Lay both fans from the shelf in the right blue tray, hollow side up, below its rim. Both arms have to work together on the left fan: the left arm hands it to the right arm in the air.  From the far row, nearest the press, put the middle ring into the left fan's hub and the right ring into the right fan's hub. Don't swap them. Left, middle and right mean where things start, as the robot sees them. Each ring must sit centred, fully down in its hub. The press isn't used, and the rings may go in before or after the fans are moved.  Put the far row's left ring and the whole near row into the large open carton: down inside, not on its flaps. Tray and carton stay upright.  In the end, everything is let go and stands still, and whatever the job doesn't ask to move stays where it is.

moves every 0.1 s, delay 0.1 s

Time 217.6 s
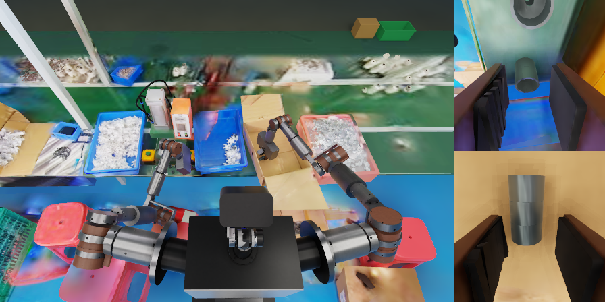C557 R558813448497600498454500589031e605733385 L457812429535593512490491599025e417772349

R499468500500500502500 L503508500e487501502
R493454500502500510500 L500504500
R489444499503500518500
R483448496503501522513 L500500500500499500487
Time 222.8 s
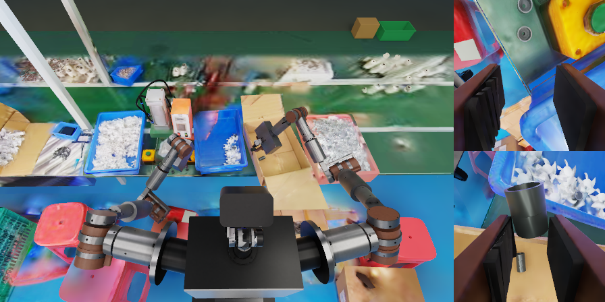C557 R547777437464593503463483591020e618743382 L451796424501599516529484594031e414767358

R538549500497502478490 L496532506497484504500
R525559501498502480490 L493513503
R515557498498501485490 L492508502
R508553498498500491490 L494507503
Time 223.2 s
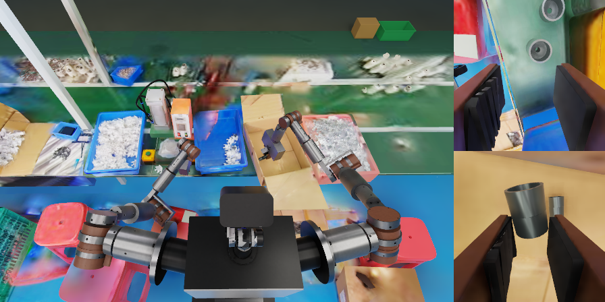C557 R560800437493600500463497593020e618743381 L450807425496599513516488598031e417768356

R504538498499500496490 L497503502e492498504
R502523498 Le492498504
R501511499
R500503499
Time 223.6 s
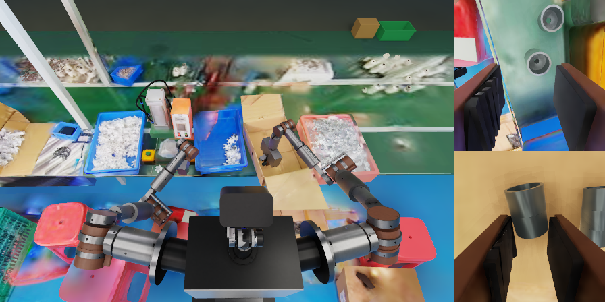C557 R561812437496600499463499593020e615745380 L448808426495599512516488598031e415768357

hold
hold
hold
R500500500500500499514 L497504503
R500500500500500499510 L495508507
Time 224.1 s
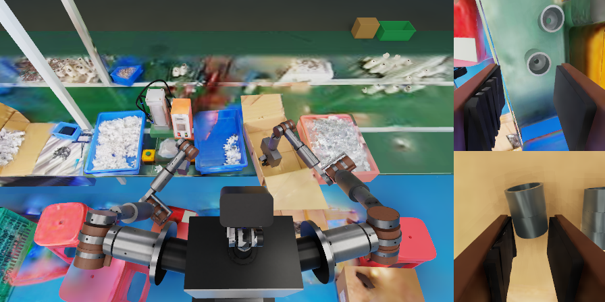C557 R561812437497600499463500593028e615745380 L448809426495599513516488598031e414768357

L497510506
L499510503
R499484500500500501500 L499507502
R498468500500500503500 L499505501
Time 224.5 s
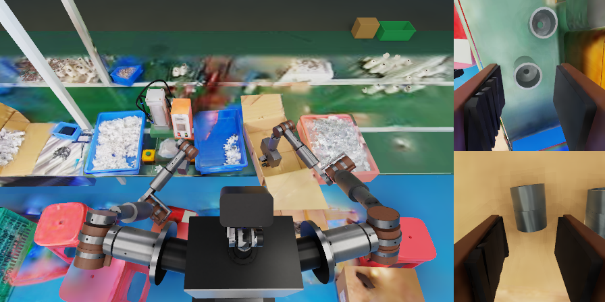C557 R561810436497600499462500593030e616745380 L447812429495599513516488598031e413767357

R492453501501501510500 L500503501500501500492
R488443501502503517500 L500501500500501500492
R480445501502504522514 L500500500500500501486
R472450501502504525514 L500500500500500501488
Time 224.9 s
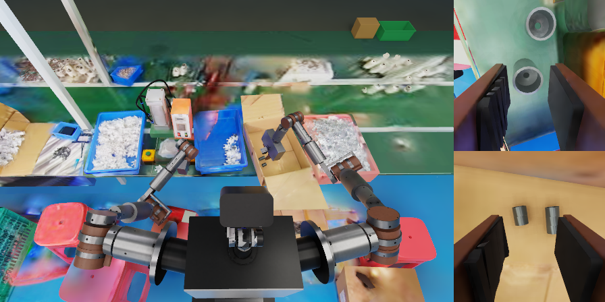C557 R555787436473596501467490594040e620745380 L447813429495599513516488598019e413768357

R458469498501503525500 L500484495502505498493
R445485498501503525500 L501467489504510496493e488503497
R439497496500503525500 L507456487507522495493
R438505494500502524500 L513446487511533493490
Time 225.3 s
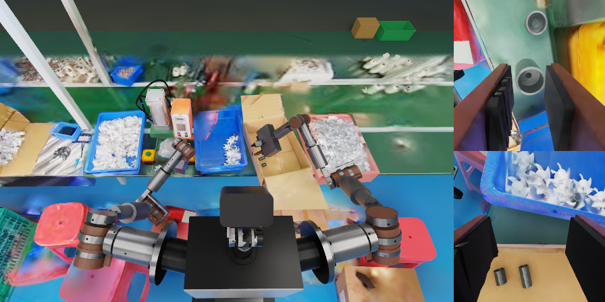C557 R533777436438578505478477595044e618752374 L449800426503598520534480592019e409767358

R439509495500502523500 L523454493510537493490
R439512495499502523500 L531463500509539496504
R447514495498501516500 L539479507511536495500e499492510
R453513496498501509500 L548487516513534492490e503495506
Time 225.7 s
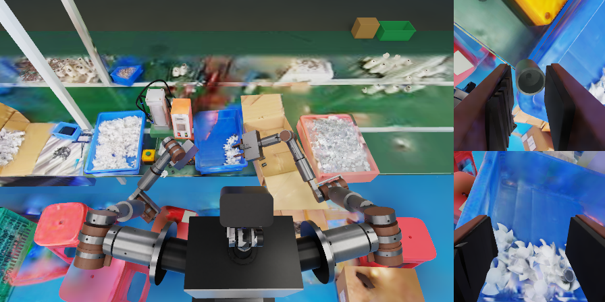C557 R508783434417556506489472595044e606761365 L462783426526592528576462554019e403765360

R469508497499500504500 L552495516515533493490
R483503498 L553499515518532495504
R490502499 L545500512516525497500
R492502499 L535502508513519498490
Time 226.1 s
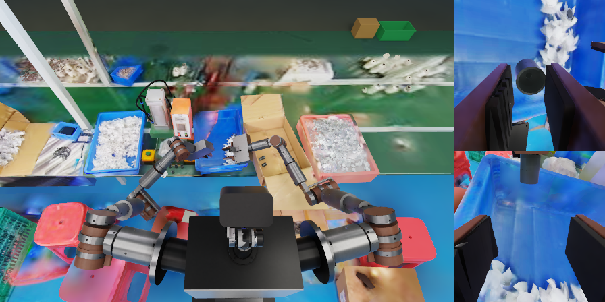C557 R498785434415552507491472596044e599761363 L484783432547582532586449504019e403764362

R495501500 L518501504507509499490e506501499
L502501500501501501504e506502498
hold
L500500500500500500490
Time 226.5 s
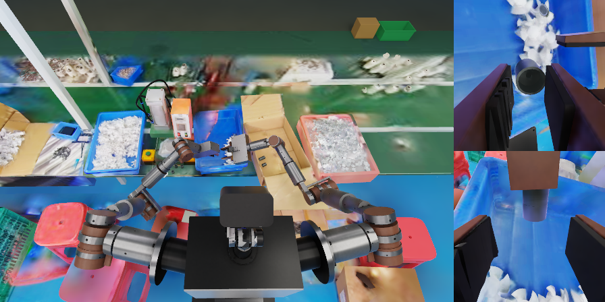C557 R497785434415552507491473596044e598760363 L489783433550580532586449493019e404764363

hold
R493503501 L500500500500500500504
R486505502
R486504501 L500500500500500500490
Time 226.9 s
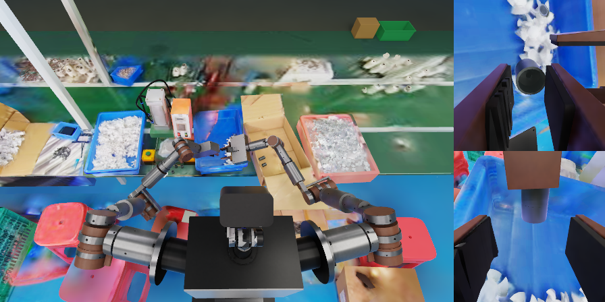C557 R495786435415552507491472596044e596759363 L488783433550580533586449493019e404764363

R488504500
R492503500500500500468 L500500500500500500504
R496501500500500500468
R498501500500500500487 L500500500500500500490
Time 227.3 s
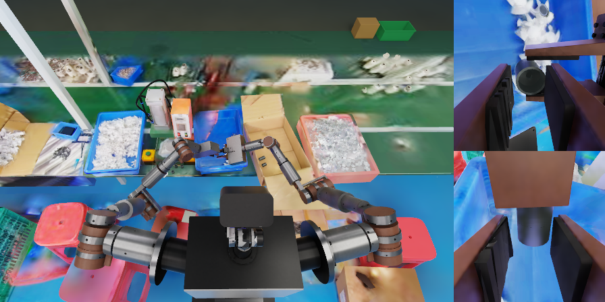C557 R491787435415552507491472596019e593758364 L488783433550580532586449493019e404764363

R499500500500500500493
R500500500500500500494 L500500500500500500504
R500500500500500500494
L500500500500500500514
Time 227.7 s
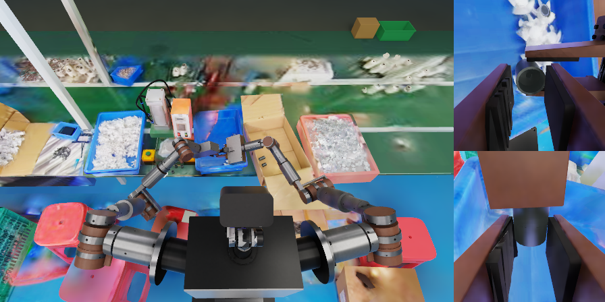C557 R491787435415552507491472596019e593758364 L488783433550580533586449493019e404764363

L501500500500500500512
R500500500500500500504
hold
R500500505 L496494497
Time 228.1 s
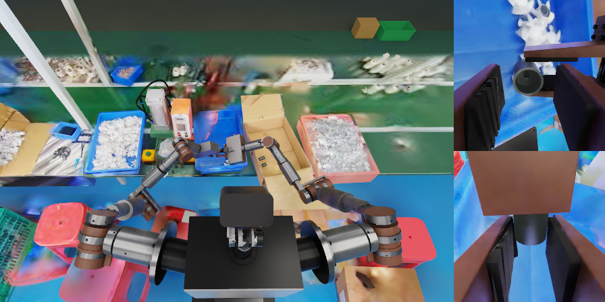C557 R491787435415552507491472596019e593757364 L488783433550580533586449493031e403763363

R501500510 L492487495
R523492509499501493500 L473496494496499505500
R543485505498501486500 L454508493492497510500
R555482506498501483500 L445512492490496512500
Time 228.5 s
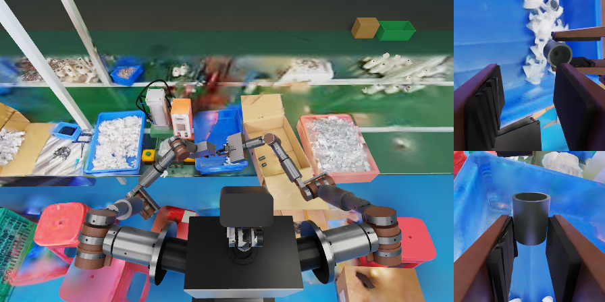C557 R499784437420560506489476596019e597754368 L477783430543586528590456498031e399762364

R562481506498501480500 L440514491489496514500
R564484506498501480490 L440520492489495515500e486497501
R564487507498501480490 L442526492489495515500e489500497
R565495508498501480504 L447534492490496515500
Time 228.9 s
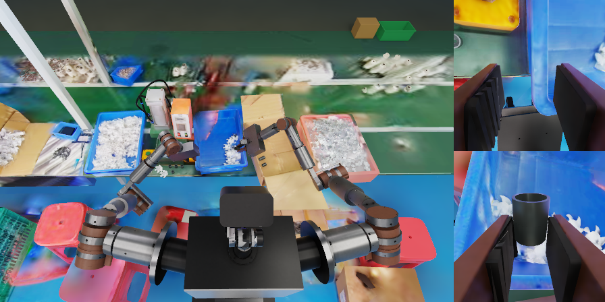C557 R526779439443582503484485597019e609748377 L452790426522596515597476510031e392759365

R566501507498502479500 L449540493490495515500
R560516506498502479490 L457537493491495513500
R555529505498501479490 L463534494492496512500
R548540504498502479504 L477522497496498507500
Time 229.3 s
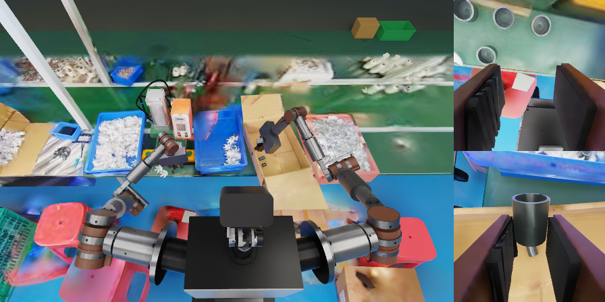C557 R552785441472596502482493598019e617742382 L433806423502600501598498519031e387759364

R544548503498502479500 L488511501
R531549501498501485500 L492508501
R519547501499501491500 L493507501e499504495
R509534500500500495500 L497504500e502503497
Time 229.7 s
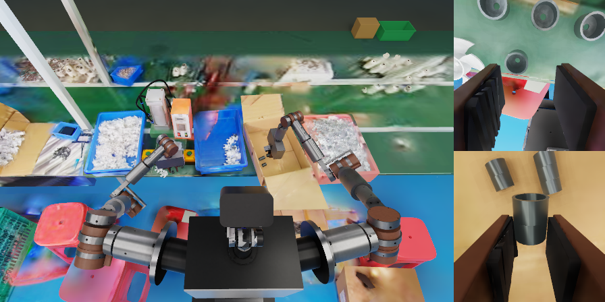C557 R567805443495600500484499599019e618742382 L428810423499600501598501519031e385760363

R503522498
R500511499
R500503499499500500490
hold
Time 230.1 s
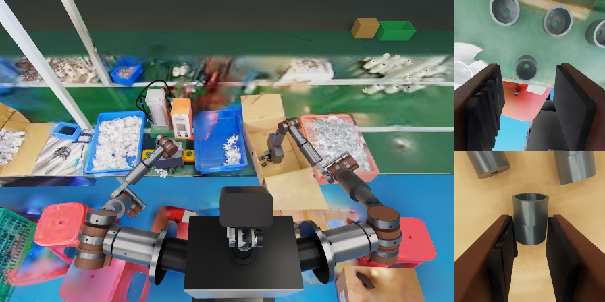C557 R568812442497600499484500599019e617744381 L427811423499600501598501519031e385760363

R500500500500500500504
hold
R500500500500500500490
R500500500500500500514 L499502498500500500493
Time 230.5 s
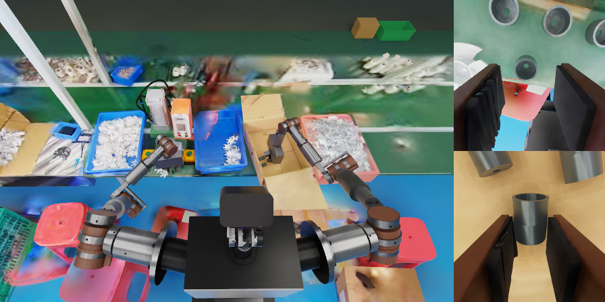C557 R568812442497600499484501599019e616744381 L427811423499600501598501519031e385760362

R500500500500500500512 L498504495500501500493
L498508496
L500511498
R498484500500500502500 L500510499
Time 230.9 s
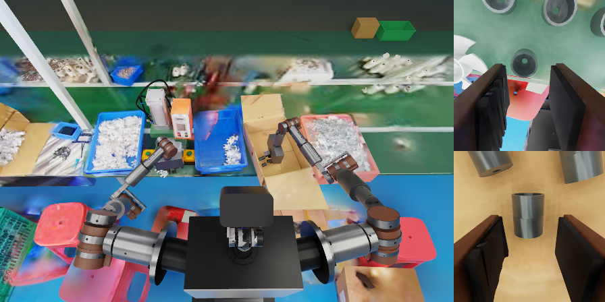C557 R568812442497600499484501599031e617743381 L428814422500600501598500519025e385761361

R497467500 L500507500
R485454500502499510500 L500503500
R474445500503498519500
R468449498503498522513 L500501500500500500487
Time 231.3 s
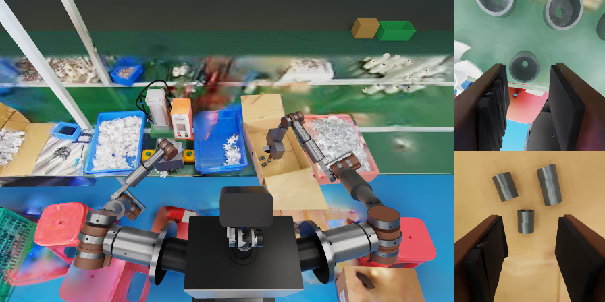C557 R561793442481598501482495598031e619743382 L428815422500600501598500519025e385762360

R463452497503498524513 L500501500500500500487
R452466496504497525500 L507490497500501498500
R444481495504497525500 L516469501503501495500
R439494493504498524500 L531459506506503490500
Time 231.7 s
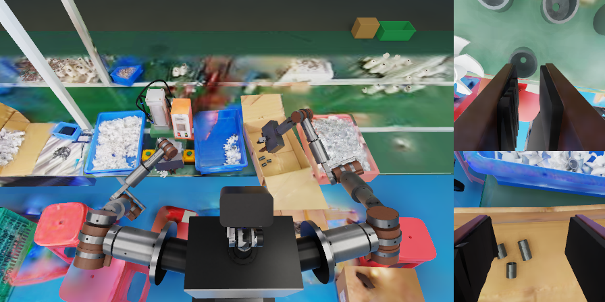C557 R541777440446584504482483597044e619748378 L430810421503600502598497518012e386762361

R437504491503498523500 L542454509508504487500
R438508492503498523500 L548453510510504486500e523502504
R438512491503498523500 L551456509510504485500e526503502
R446513492502498516500 L559471509510505485500
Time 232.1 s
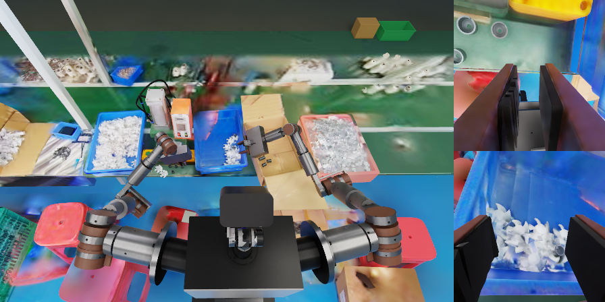C557 R513779438420559507487471595043e608757369 L450791425523596515596475510012e393762362

R453512495501500509500 L563484511511504486500
R469507497500500505500 L564489510510504487500
R483503498 L563491509509504488500
R490502499 L552493508508503490500e530508491
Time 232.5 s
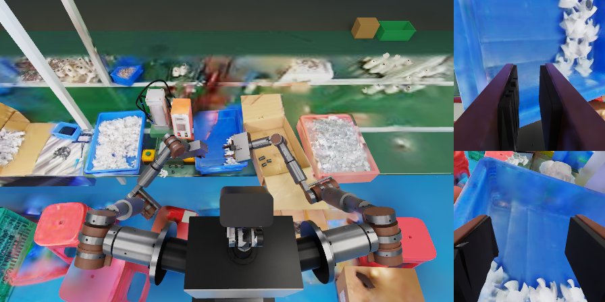C557 R499784436415552507489470595043e599760364 L478783432544585529589454498012e404764362

R492501500 L540494506506503492500e525507491
R496501500 L520498502503501496500
L504500499
hold
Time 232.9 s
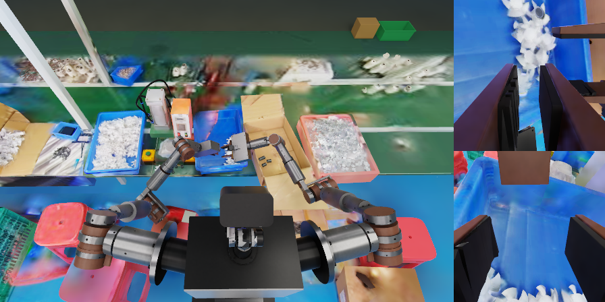C557 R497784436414551507489470595043e597759364 L489782434551580533586449493012e412766359

hold
hold
L482503494493493502515
L465505487486487504515
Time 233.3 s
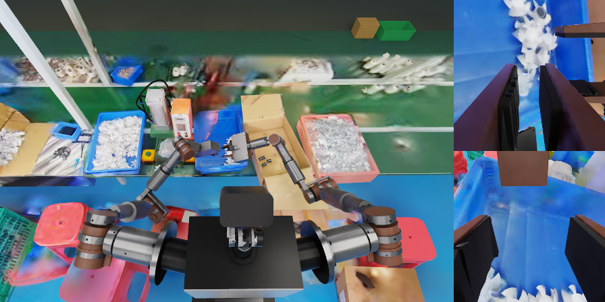C557 R497784436414551507489470595043e597759364 L486783432548582531587450499023e411766359

L451507482482480506500
L440508479480475508500
L439516482481473509500
L439523485481470511500e504505492
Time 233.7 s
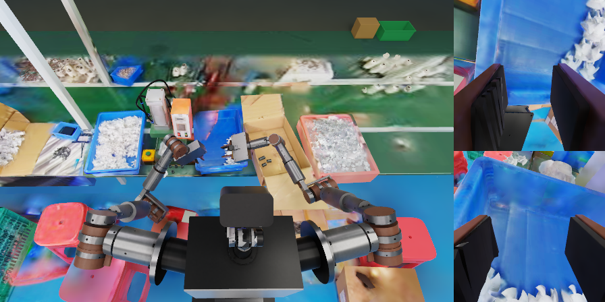C557 R497784436414551507489470595043e597759364 L462787423529594519583465543027e410767358

L443532492483470512500e505505492
L447540498485470512500
L455540500488473512500
L461537502491477512500
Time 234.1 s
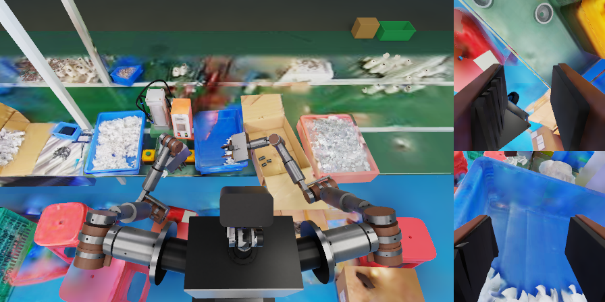C557 R497784436414551507489470595043e597759364 L438803421506600504558493581027e410768356

L476523502496488506500
L488512501
L492508501
L493507501
